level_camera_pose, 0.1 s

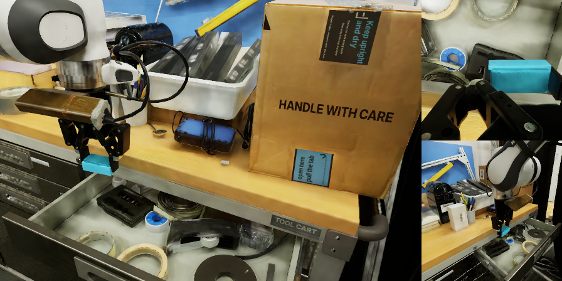R -213 330 492, -1 100 -3, -96 0 28, 64. Camera 679, 2 48 88, 100 -4 0
R447582373499600497404500528064

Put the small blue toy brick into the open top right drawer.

R446591370500600500406500533024
